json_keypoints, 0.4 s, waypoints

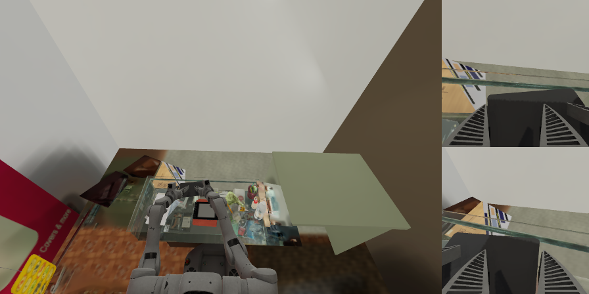R 693 109 37, 67 38 -63, 35 -92 -19, 79. L 674 249 41, 76 -18 -62, -8 -98 19, 78. Camera -43 -56 1279, 69 0 -73, 2 -100 1
{"right": {"points": [612.7, 63.0, 112.8, 676.2, 154.5, 45.9, 710.7, 63.0, 27.5]}, "left": {"points": [583.2, 270.5, 115.6, 670.4, 200.4, 50.1, 678.6, 296.7, 31.6]}}

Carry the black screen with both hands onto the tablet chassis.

{"right": {"points": [615.1, 65.0, 106.7, 678.6, 157.6, 41.1, 714.1, 65.7, 22.4]}, "left": {"points": [584.3, 271.3, 105.5, 671.1, 200.7, 39.3, 679.2, 298.6, 20.9]}}
